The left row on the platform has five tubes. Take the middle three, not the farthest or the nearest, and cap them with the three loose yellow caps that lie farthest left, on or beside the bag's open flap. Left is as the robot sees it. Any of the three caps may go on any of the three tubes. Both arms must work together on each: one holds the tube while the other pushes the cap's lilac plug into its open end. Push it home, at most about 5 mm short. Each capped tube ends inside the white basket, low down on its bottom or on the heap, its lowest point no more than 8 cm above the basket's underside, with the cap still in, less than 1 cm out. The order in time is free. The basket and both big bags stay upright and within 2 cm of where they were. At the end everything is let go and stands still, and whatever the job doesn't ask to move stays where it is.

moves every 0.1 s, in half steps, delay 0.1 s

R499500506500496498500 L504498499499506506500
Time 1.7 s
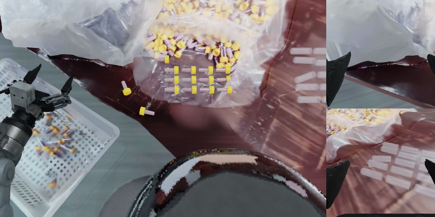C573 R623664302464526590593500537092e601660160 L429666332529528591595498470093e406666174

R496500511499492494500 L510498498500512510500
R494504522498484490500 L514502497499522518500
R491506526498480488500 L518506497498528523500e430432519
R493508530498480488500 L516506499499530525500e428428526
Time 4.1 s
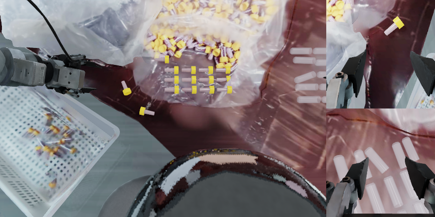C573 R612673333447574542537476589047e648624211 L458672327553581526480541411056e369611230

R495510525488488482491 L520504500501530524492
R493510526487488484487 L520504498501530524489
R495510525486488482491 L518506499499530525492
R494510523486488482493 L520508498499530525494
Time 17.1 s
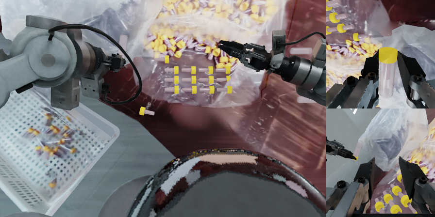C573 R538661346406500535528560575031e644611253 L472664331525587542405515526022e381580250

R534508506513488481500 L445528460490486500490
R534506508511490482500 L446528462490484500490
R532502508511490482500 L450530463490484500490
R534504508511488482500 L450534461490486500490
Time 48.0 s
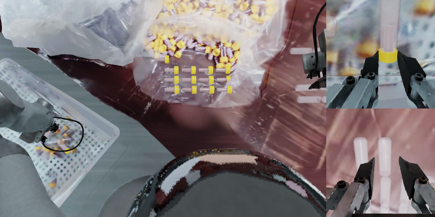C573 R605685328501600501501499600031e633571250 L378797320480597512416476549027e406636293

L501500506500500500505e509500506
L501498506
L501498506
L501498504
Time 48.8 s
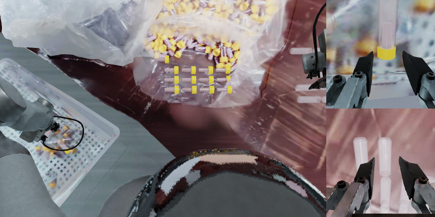C573 R605685328501600501501499600031e633572250 L378797321480597512416476549036e407635294

L504478499
L508456498
L516422497
L522400490
L531392490501488496500
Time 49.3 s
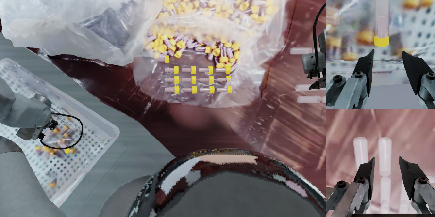C573 R605686328501600501501499600031e633572250 L379785321479597513416476549036e404624294

L532396488505476493500
L532402486504468489500
L534404487504466487500
L533404492506466489500
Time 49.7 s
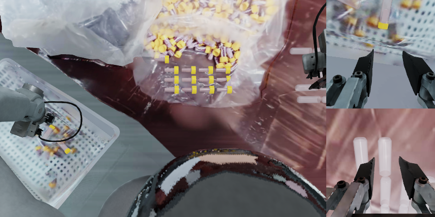C573 R605686328501600501501499600031e633572250 L385766320481597512409478535036e399605289

L535404491506466489500
L539404491506466487500
L539404492506466487500
L543404492505466485500
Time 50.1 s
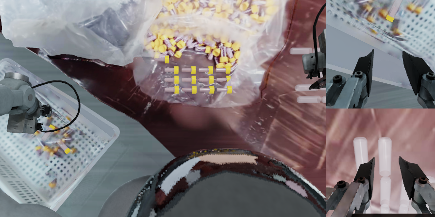C573 R605686328501600501501499600031e633572250 L392743320487598513401486506036e391587275

L544406494505466485500
L546406495506466487494
L548406497506468487494
L554408496505468485493
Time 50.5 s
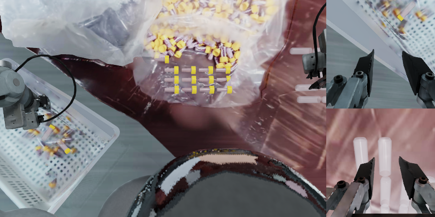C573 R605686328501600501501499600031e633572250 L401724319493599514402496480034e388575261

L555408498505468485500
L559410499505468485500
L560412503505468485500
L564416504503468485500
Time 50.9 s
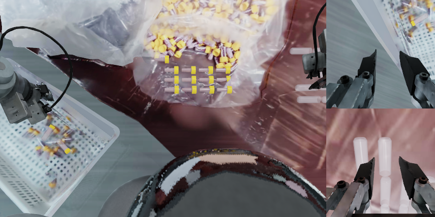C573 R605686328501600501501499600031e633572250 L411707320500599517409507458029e388567250

L567418508503468485500
L574420512503468485494e512476467
L578424514503468485494e509482474
L585430518503470483493
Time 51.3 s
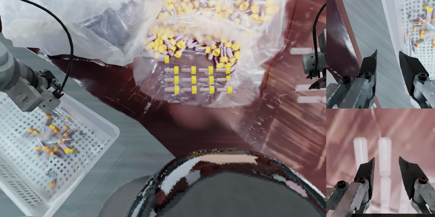C573 R605686328501600501501499600031e633572250 L427688322508598520427519434026e392559242

L588436522501470485500
L578452524502474487500
L567464520502480489500
L562472517500480490500
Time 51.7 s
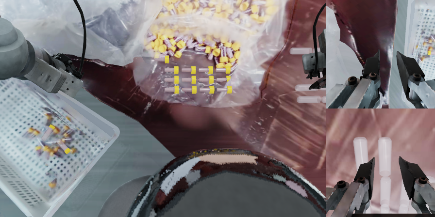C573 R605686328501600501501499600031e633572250 L444676327514596524445527421021e396555242

L539482511499490494500
L539488513499490494500e503502518
L553484522500480490500e507502527
L566480526500478490500
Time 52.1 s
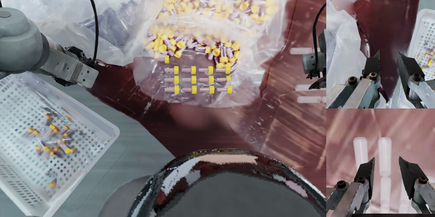C573 R605686328501600501501499600031e633572250 L454672330517595525457530415021e398554245

L540488517501488494500
L541492521501490494500
L556494526498482490500
L567492532498480490500
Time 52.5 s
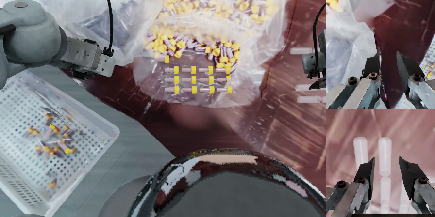C573 R605686328501600501501499600031e633572250 L464669334520594527470532410021e401553250

L541496521499488494500
L539502523501488494500e506510533
L555508530498480490500e513514546
L567510532498480488500
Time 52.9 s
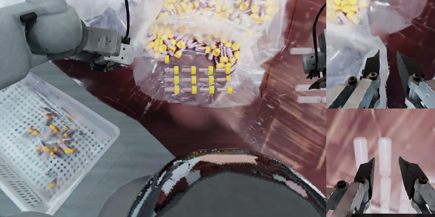C573 R605686328501600501501499600031e633572250 L473668338521594528481532407021e404553256

L541504523501488494500
L537514521499492496500
L550526527499488494500
L554532528499488494500e551502553
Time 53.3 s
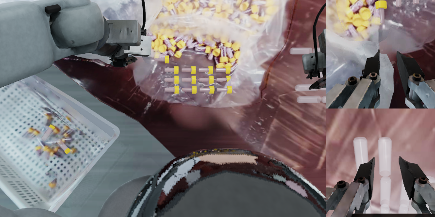C573 R605686328501600501501499600031e633572250 L483670343523593530493532405021e408555265

L536522520499494496500e545492534
L521524514
L514530511
L516532507
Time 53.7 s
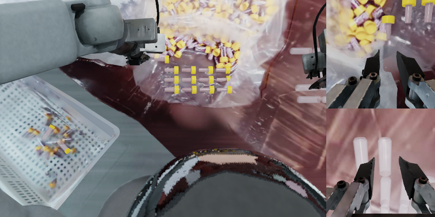C573 R605686328501600501501499600031e633572250 L491676347524592531499532405021e416555273

L514524508e526500519
L511518506e527496515
L507514505
L507514505
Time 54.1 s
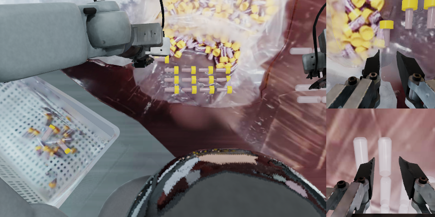C573 R605686328501600501501499600031e633572250 L494681348524592530499531405021e421555277

L507514505
L509512506
L509512506e518500511
L507508505e516496507
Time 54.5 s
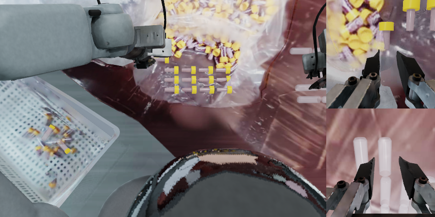C573 R605686328501600501501499600031e633572250 L495684349524592530499531405021e422557279

L498504502
L499500504
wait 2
L503506504
L503512504
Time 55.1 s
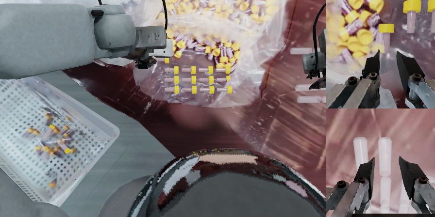C573 R605686328501600501501499600031e633572250 L495685349524592530499531405021e424556280

L505522503498498500500
L505522505
L505520505500498500500
L505510505
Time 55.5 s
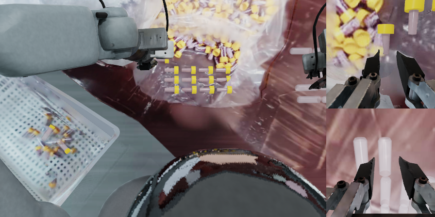C573 R605686328501600501501499600031e633572250 L496689350524592530500531405021e425558283

L505510503
L505510505
L505514505
L505514505
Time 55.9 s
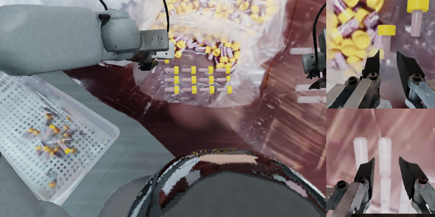C573 R605686328501600501501499600031e633572250 L497691351524592530501531405021e426560285

L505512505
L505506503500500500479
L502502502500500500479
L502500502500500500487
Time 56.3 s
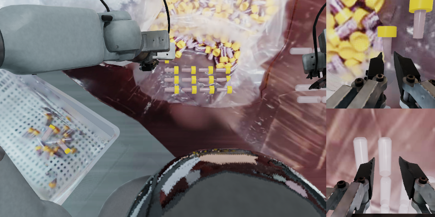C573 R605686328501600501501499600031e633572250 L497693351524592530501531405012e427561286

L502500500500500500491
L502500500500500500491
L502500500500500500491
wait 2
L493498493490500500491
L486494489480500500491
L478492492478498500491
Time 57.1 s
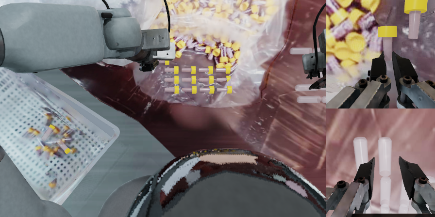C573 R605686328501600501501499600031e633572250 L497693349524594525500525403010e427561286

L479494498482498499491
L484496499484500499491
L487498498488500500491
L488500500490500502491
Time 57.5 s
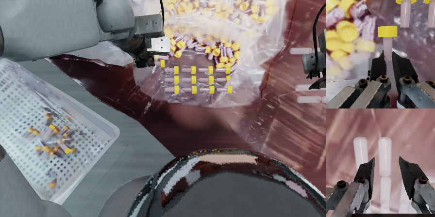C573 R605686328501600501501499600031e633572250 L494692347524596512501512401010e427561287

L489502494486500501491
L485504495486498501491e492518512
L485504499490498500491e490518510
L494502501494500499527
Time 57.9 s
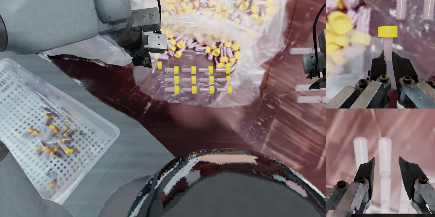C573 R605686328501600501501499600031e633572250 L491693346523597502501502400010e427563288

L499500504498500500527
L499498504500500500523
L500500500500500500508
hold
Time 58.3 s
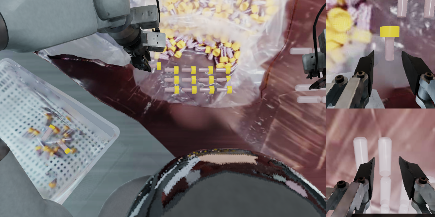C573 R605686328501600501501499600031e633572250 L491693346523597500501500400034e427564289

hold
hold
R500508500 L506500499
R502514498500498500500 L510500500
R501522496500496498500 L516500499500496500500
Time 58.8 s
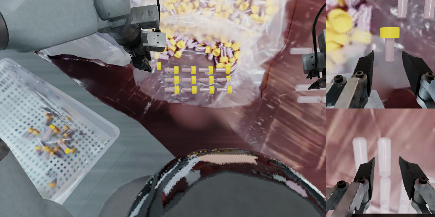C573 R605686328501600501500499600031e633572250 L491693346524597500501500400035e427564289

R499524496 L518502501
R497524494498496500500 L518502499
R499514496 L510502498
R500510498 L508500500
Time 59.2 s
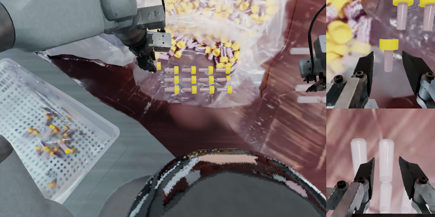C573 R605691327501600501498499600031e633573252 L495693346524597501503500400035e429564290

R500510500 L508500500
R500512500 L510502500
R500512500 L508502500
R498512500 L508502500
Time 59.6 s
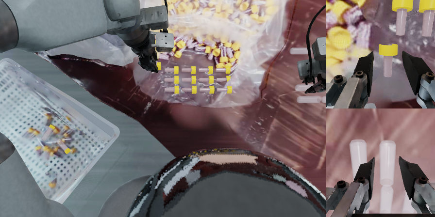C573 R605693327501600501498499600031e633574252 L496694346524597501503500400035e430565290

R498510500 L509500502
R500506500500500500469 L504500501500498500465
R500502500500500500469 L502500502500498500465
R500500500500500500479 L500500500500500500474
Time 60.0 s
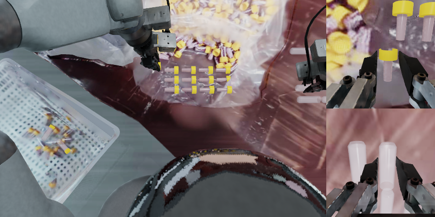C573 R605694327501600501498499600021e633574253 L498694346524597501503500400024e431565291

R500500500500500500481 L500500500500500500479
R500500500500500500481 L500500500500500500479
R500500500500500500481 L500500500500500500479
R494480501 L500484500502504500490
R490458502 L500466500504508501490
R471444510500506508490 L502464500510518500490
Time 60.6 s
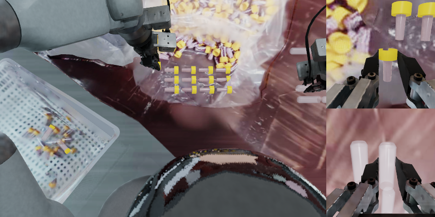C573 R605692327501600500498500600020e633574253 L497692346523597501502501400022e431564290

R456442513497512515490 L504472497515528501490
R472462512498508511490 L501486494509520502490
R468470514497512515490 L503484493509522502490e486496490
R453470511492518524490 L505480493513530502490e484496489
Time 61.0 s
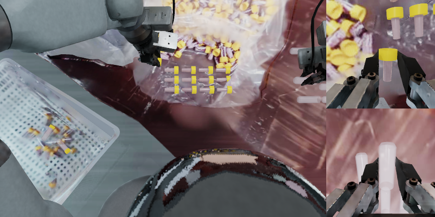C573 R597683328492600498505502600020e633572252 L498687346523597506486509401022e430560287

R448468518493522526490 L511474492515534501490
R447472518491522526490 L508474490515534503490
R446476516491520526490 L508476488515534503490
R447478518493522526490 L510478488515534503490e487490484
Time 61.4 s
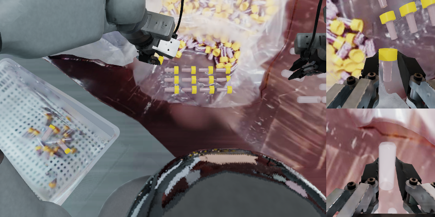C573 R587678330475597495517510598020e633574253 L500683345523597510465518408022e428558284

R444480517491522526490 L512480488515534503490e485494487
R444482517491522526490 L515480485513534502490
R444482517493522526490 L515480483515536501490
R442482517493520526490e500508508 L515482485515534501490
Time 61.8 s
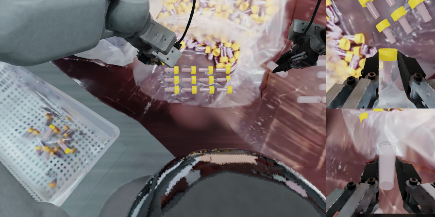C573 R574673334453588494531522593020e634578256 L502678342524596515440527424022e427556281

R442482517491520526490e498506513 L517486482515534503490
R446486516491520526490 L517488482515534503490
R444486517491522526490 L519490480515534503490
R442486515491522526490 L519492480515534503490e490496490
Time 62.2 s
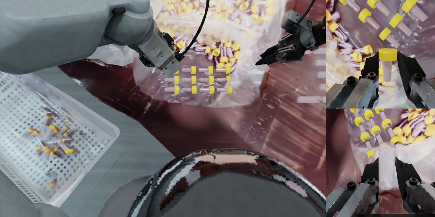C573 R562669338436577498539535585020e635581257 L506675339527594519423533445022e426553278

R439484514491520526490e500508508 L519492480515536501490e488500492
R439486512491518526490e498504509 L521492480515534501490
R441490511491518526490 L519494480515534503490
R439490512491520526490 L521496480515536503490
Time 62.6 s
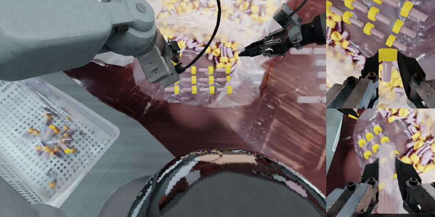C573 R551666341424565504543546577020e635583258 L509674336530593523413536467022e425552276

R439486512491520526490 L521498480515534501490
R439482510491518526490 L521496480515534501490
R439484510491520526490e500512510 L521496482515534503490
R439486512491520526490e498512513 L521496484515534503490
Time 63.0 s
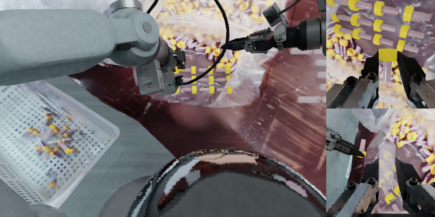C573 R537662346413547515544561566020e637588259 L513673331535590525407537498022e425551275

R462496501493510516490 L512498488507520503490e492504502
R465498499494508513490 L510498490506516501490e492506502
R461488508495512517490 L513498493508520500490
R462492501493510516490 L514500487508520500490
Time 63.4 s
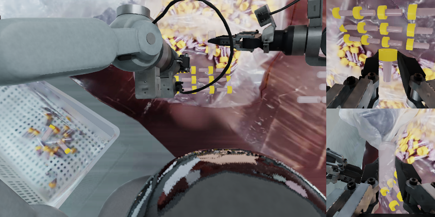C573 R529660348409536522542570558020e637590261 L516673330538589526408534516022e424552275

R475496499496506509490 L509500492504512501490
R477496498498504509490 L505498495504510501490
R477496498498506509490 L506496501506512501490
R479500496498506509490 L506496501504512501490
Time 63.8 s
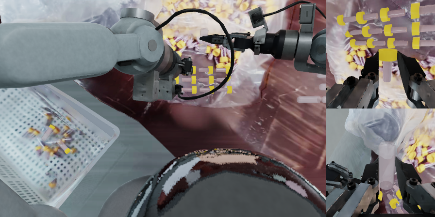C573 R524659349408529527539575554020e637592262 L518672329540588526409533527022e424552275

R480496494498504509490 L504496499502508500490
R485498497497504507490 L505496503502506500490
R485498499497504505490 L505496503504506499490
R485498497497504505490 L505496503504508501490
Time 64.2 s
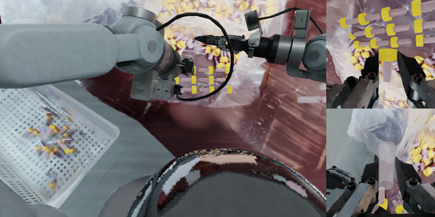C573 R521658349408525530538577551020e637593263 L519672329541588525411532533022e424552275

R485498497499502506490 L504498501502508502490
R489498496
R493500497
R496498499
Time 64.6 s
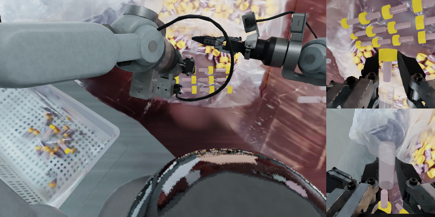C573 R520658349408523531536579550020e637594264 L519671329541587525412531537022e424552275

R495498497
R498498498
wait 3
L500496508
L501492516
L503482528
L506476533
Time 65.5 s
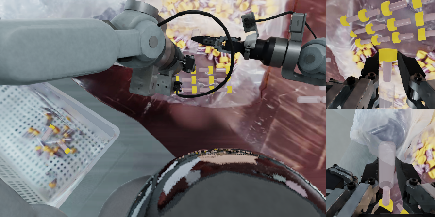C573 R519658348408522531536579550020e637594264 L519671330541588525413531538022e424552275

L508472539
L508472539
L505482526
L502492512
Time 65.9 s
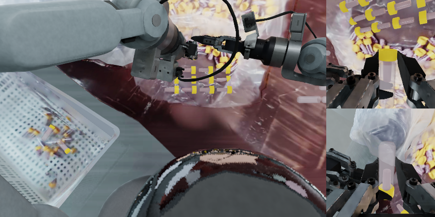C573 R519658349408522531536579550020e637594264 L520666337541588524413530538022e426552276

R497502496 L501496506
R497502496
R497502496
R497502496
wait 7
R500500498500500500514
R500500498500500500513
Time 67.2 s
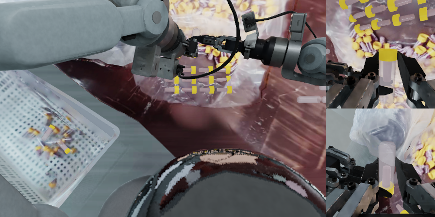C573 R519658349408522531536579550020e637594264 L521665338541588525412531538022e426552276

R502500498498500500510
R508498509 L497502496
R514496508 L475506497
R517496505 L453510499
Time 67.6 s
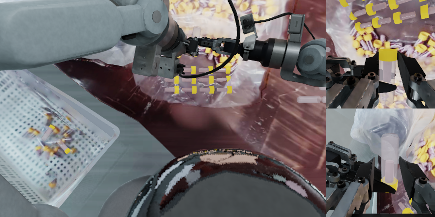C573 R519658347407522530535580549031e637594263 L520665338542587526413531538022e425552276

R518496501 L436516486496496501490
R520494498 L434520472494492501490
R522492498 L431520468494490501490
R514494499 L457514478496494501490
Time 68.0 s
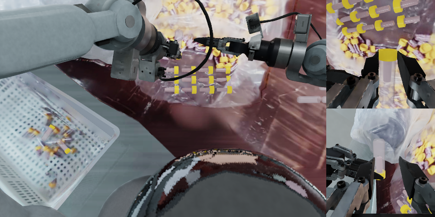C573 R522657347408522531536579549031e638594261 L508667336541588526411532533022e417553271

R514494497 L458514473494494501490
R517494495 L447516467494490501490
R522494496 L434520462492488502490
R514494497 L460514471494494501490
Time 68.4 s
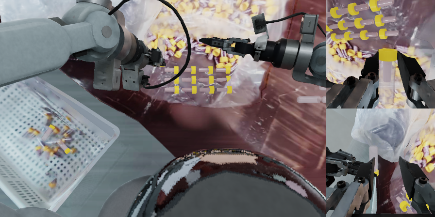C573 R524657346408522531536579549031e640595258 L500669333539588526410532528022e410554267

R512494498502500500513 L460516471494492499490e465514474
R516492497502500500513 L448518463494490499490
R520492496500502500510 L437524457492488502490
R514494497 L464514470494494501490
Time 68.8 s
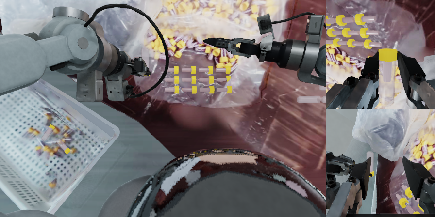C573 R527656345408522531536579550041e641595255 L490672327538589525408534520022e402557260

R514494497500500500510 L464516470494494501490
R516494497500500500510 L448520463494490501490
R520492498500502500507 L438526455492488500490
R516494501 L465518468494492499490
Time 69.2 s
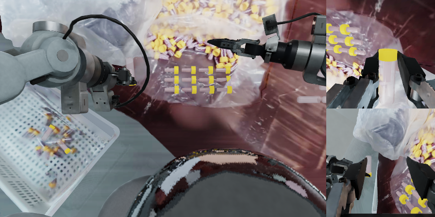C573 R530654344408522531536579550052e642596252 L479675321536590524407534511022e394560252

R514492499500500500510 L466518470494492501490
R516492497500500500510 L450522465494490501490
R522490500500502500508 L441528456492488500490
R516494501 L466518470494494499490
